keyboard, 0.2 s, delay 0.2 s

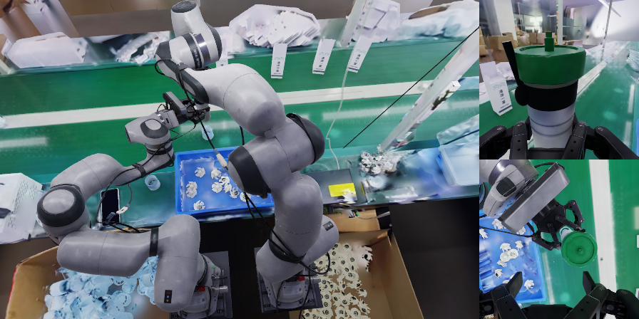R -153 805 729, 1 100 4, 5 -4 100, 89. L -171 951 786, 75 26 61, 63 1 -77, 53. Camera 1189, -1 88 48, 100 2 0

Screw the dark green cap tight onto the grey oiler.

L> x39
